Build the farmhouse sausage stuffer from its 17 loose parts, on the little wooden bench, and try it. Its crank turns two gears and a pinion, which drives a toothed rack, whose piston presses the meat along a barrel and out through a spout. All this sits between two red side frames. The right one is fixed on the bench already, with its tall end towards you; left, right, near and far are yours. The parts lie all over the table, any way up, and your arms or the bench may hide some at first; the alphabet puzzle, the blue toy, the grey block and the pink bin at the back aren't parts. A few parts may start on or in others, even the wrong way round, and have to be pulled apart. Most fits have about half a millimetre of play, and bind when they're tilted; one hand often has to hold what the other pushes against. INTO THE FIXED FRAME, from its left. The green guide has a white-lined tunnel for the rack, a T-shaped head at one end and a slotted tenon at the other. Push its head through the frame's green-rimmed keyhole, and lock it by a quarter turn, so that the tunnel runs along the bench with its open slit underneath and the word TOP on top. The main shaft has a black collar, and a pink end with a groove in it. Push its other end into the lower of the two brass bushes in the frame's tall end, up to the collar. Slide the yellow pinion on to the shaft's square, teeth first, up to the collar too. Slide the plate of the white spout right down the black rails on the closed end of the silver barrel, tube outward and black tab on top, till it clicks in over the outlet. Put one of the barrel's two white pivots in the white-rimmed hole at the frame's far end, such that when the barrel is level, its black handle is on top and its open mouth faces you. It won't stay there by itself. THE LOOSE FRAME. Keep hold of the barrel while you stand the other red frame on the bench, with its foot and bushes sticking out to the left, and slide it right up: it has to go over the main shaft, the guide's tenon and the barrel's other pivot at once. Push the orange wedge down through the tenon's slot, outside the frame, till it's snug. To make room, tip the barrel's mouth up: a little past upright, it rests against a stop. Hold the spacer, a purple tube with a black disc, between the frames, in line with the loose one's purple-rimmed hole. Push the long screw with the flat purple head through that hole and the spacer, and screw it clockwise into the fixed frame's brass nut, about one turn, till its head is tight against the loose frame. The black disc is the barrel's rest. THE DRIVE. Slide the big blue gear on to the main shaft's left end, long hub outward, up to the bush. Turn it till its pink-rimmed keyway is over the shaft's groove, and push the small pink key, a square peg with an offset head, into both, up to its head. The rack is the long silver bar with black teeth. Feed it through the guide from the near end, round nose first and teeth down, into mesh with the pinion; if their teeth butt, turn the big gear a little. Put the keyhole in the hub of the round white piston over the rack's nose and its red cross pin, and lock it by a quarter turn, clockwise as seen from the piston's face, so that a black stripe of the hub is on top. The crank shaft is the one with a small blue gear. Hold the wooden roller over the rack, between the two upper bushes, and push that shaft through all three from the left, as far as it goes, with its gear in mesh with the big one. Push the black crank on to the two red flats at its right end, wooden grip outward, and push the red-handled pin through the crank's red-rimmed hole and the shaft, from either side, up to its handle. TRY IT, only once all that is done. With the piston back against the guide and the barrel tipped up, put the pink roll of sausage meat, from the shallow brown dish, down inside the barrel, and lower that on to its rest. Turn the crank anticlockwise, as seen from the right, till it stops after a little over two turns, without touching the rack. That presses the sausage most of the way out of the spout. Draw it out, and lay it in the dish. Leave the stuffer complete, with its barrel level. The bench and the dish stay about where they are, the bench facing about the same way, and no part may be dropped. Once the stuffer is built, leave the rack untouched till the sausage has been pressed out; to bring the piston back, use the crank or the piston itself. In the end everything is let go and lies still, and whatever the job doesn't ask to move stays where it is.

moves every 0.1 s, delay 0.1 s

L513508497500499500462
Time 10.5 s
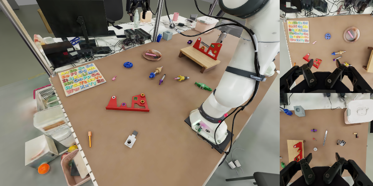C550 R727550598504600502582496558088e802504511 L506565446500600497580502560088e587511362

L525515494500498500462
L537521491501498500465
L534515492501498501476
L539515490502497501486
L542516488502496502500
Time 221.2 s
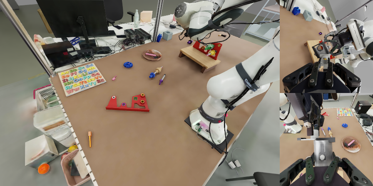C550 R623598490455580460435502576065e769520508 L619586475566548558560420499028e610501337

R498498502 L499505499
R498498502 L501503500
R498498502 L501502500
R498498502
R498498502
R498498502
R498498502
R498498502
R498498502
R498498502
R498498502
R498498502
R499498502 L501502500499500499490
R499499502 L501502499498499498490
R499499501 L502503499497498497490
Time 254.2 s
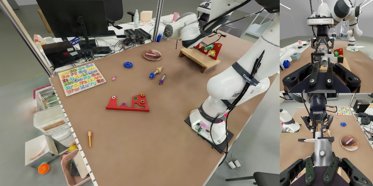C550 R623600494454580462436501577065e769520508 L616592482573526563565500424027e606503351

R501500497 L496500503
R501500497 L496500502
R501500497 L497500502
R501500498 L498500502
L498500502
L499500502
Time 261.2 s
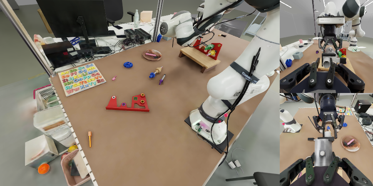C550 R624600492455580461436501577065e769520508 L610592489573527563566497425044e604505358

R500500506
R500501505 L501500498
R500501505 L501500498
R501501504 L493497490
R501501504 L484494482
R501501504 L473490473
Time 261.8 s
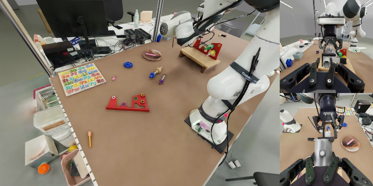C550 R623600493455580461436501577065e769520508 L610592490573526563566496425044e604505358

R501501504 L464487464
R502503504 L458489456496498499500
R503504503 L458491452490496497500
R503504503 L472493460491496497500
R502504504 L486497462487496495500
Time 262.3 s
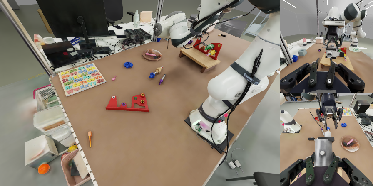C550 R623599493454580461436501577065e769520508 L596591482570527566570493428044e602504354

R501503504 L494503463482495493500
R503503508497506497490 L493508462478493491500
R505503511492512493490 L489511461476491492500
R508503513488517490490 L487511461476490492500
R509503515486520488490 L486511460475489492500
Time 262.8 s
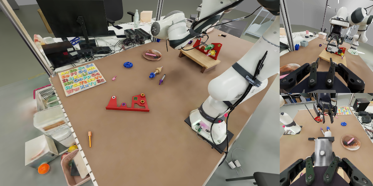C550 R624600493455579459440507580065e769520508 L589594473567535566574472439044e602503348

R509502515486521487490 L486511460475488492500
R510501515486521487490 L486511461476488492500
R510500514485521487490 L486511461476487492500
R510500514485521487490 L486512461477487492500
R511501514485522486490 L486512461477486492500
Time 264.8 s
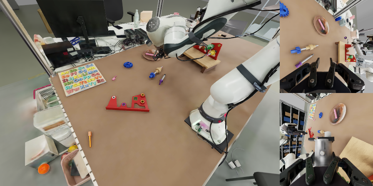C550 R632601506454570445531571563065e772518513 L561612439544570556558430542044e606501333

R507501506494508494490 L500503482492495500500
R507502506494508494490 L500503482493495500500
R507502506495507494490 L501502483493496500500
R507501505496505495490 L503501485495498501500
R506501505497504496490 L504500487496499502500
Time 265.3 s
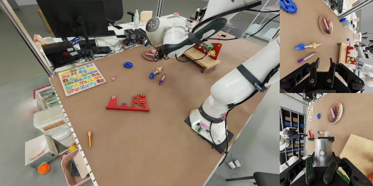C550 R633601507453568444538573557065e773518513 L559614437542572555553432550044e606501333

R506500504498503497490 L505499489497500502500
R506501504499503497490 L506499489497500502500
R506501503499503497490 L506499489497501502500
R505501503499503497490 L506499489497501502500
R505501504499503497490 L505499489497501502500
R505501504499503497490 L505499489497501502500
R505502504499502497490 L505499489497501502500
R505502504499502498490 L505499489497501502500
R505502504499502498490 L505499489497501502500
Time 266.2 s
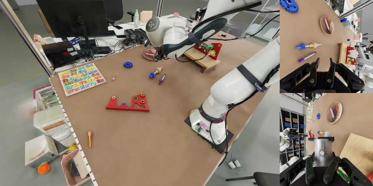C550 R633601507453568444539573556065e773518513 L559614436542573554552432551044e606501332

R504502504499502498490 L505498491
R504502504499502498490 L504498494
R504502504499502498490 L503499497
R504501504499502498490 L502501498
R504501504499502498490 L501502499
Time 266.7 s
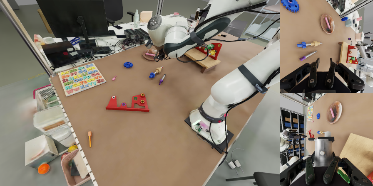C550 R634601507453568444539573556065e773518513 L560613434541575553554434552044e608501330

R504501504499502498490
R504501503499502498490
R504501502499502498490
R503500502
R503500501
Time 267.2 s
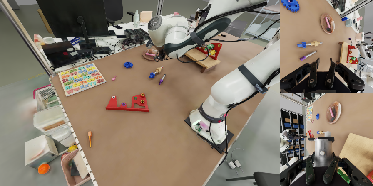C550 R634601508453568444540573555065e773518513 L561614434541575552554434552044e608501330

R502500501
R502500501
R502500501
R502500501
R502500501
R502500501
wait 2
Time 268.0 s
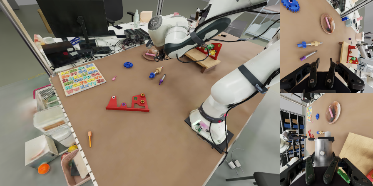C550 R634601508453568444541573555065e774518513 L561614433541575552554434552044e608501330

hold
R502500503495505496490 L493504492495494498500
R504501506490511493490 L487509484490488496500
R505501509487515490490 L482512477487483495500
R507501510485516489490 L480514475486481494500
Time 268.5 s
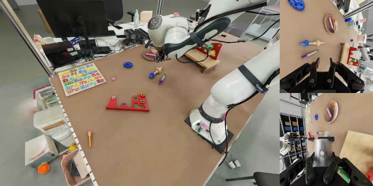C550 R635601509453567443548574547065e774517513 L558615431539577550549437560044e608501330

R507501510484517489490 L480514474485480494500
R507500509484517489490 L480514474485479494500
R507501509484517488490 L480515475486479494500
R508500508483517488490 L480515475486478494500
R508500508483517488490 L479516474486478494500
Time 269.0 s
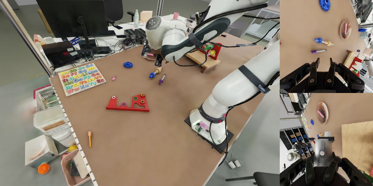C550 R638602513449562440566573518065e776517514 L550620421532584544525448581044e608501330

R508500508483517489490 L478517474486478494500
R508501508483517489490 L478518474486477495500
R508501508483516488490 L478519474487477495500
R508501508482516488490 L478520474487477495500
R507500508482516488490 L478520474487477496500
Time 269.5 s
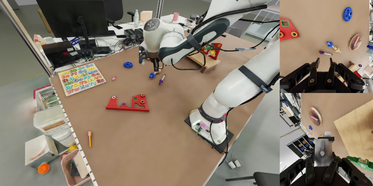C550 R640602517444556439576564490065e777516515 L543625412525589538499461592044e608501330

R507500508482516489490 L477520474487477496500
R508500508482516489490 L477520474488477496500
R508500508481516489490 L477520474488476497500
R508500508481516489490 L477521473489476497500
R508500508481516489490 L477521473489476497500
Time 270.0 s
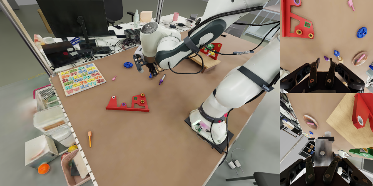C550 R643602521438549439578545457065e780514516 L533631401517594530466477591044e606501332

R508500508481516489490 L477521472489476497500
R508499508481516489490 L477521472489475498500
R508499508480515489490 L476521472490475498500
R508499508480515490490 L476521472490475498500
R508500509479515490490 L476522471491475498500
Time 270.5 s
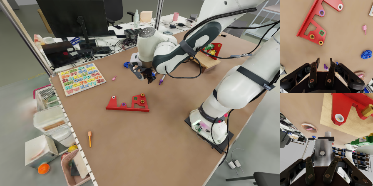C550 R646603525431543442571521433065e782513516 L525637390511597522437489577044e603501335

R509501509479515490490 L476522471491475498500
R509501508479515490490 L475522471491475499500
R509509507482513491490 L474522470491475499500
R508516506484511492490 L473522470491475499500
R507521504489507495490 L471522469492474499500
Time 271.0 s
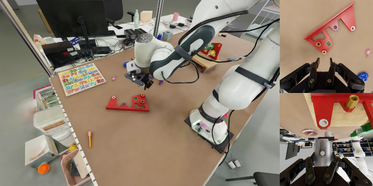C550 R649604529425537446557495418065e783512516 L517643380505599515416496553044e598502338

R504523503493504497490 L470522468492474499500
R501523502496501499490 L470521469492475500500
R498521501 L473519472493478500500
R497519501 L476517477494482500500
R496514501 L482513483496488499500
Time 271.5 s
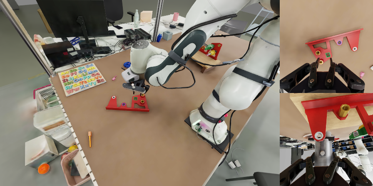C550 R652611530424537447552486416065e783513517 L509649370500600508403498525044e592504341

R495510501 L483512485496490499500
R495506501 L484511486496491500500
R494504500 L485510486496492500500
R494504500 L486510486497493500500
R494504500 L487510486497493499500
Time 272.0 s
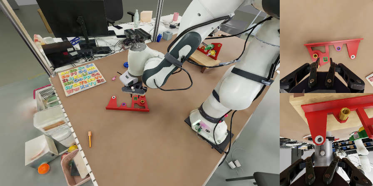C550 R652613530424537447552485416065e782514518 L505651367499600505401498512044e589505342

R494504500 L487510486497493499500
R494504500 L486510486497493500500
R494504501 L487509488497495500500
R494503501 L490507490497497499500
R495502502 L492506492497498499500
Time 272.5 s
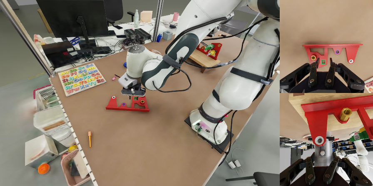C550 R651614529424536446553487416065e781514519 L503652364498600503400498505044e587506343

R497500501 L492505493
L493505493
L493505493
L494505493
L494505493
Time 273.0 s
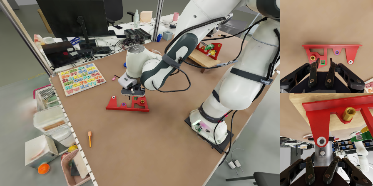C550 R650614530424535446553487416065e780515520 L503652364498600502400498503044e587506343

L495505495
L496504496
L497504497
L497503497
L497503497
L497503497
L497503497
L497503497
L498503498
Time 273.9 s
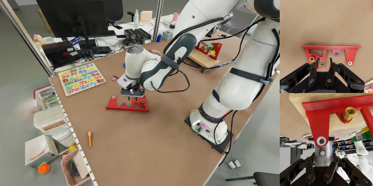C550 R650614530424535446553487416065e780515520 L502653363498600502400498503044e586506344

L499502499
hold
hold
hold
L502499500
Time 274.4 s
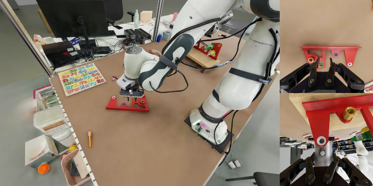C550 R650614530423535446553487416065e780515520 L501654362498600500400498503044e584507345

L502499500
L502499500
R501501500
R501501500
R501501500
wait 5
R501504499501501499490
R501507499
R501510499502501499490
